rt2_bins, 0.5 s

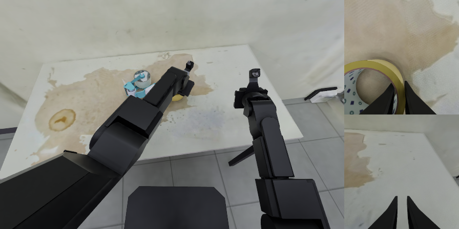R 602 -249 124, 85 -9 -53, -3 -99 13, 13. L 670 -20 35, 35 -19 -92, -48 -88 0, 14. Base. Camera 218 26 604, 50 1 -87, 1 -100 0

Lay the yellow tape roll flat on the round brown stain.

0 128 128 128 128 128 128 220 123 124 134 131 132 125 255 128 128 128
